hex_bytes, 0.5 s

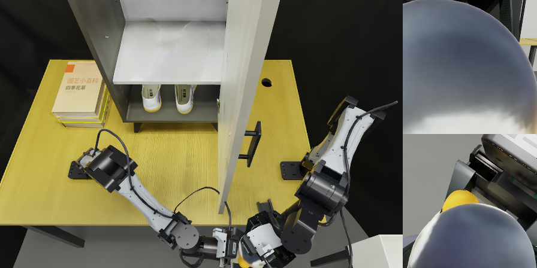R 138 741 101, -50 80 -32, -51 2 86, 78. L 140 779 95, 99 -9 -13, -14 -4 -99, 61. Camera 998, 0 86 51, 100 0 0

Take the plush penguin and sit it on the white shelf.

80980F7F87EC8107FE0007ED7E27FA81E8057DCCAC
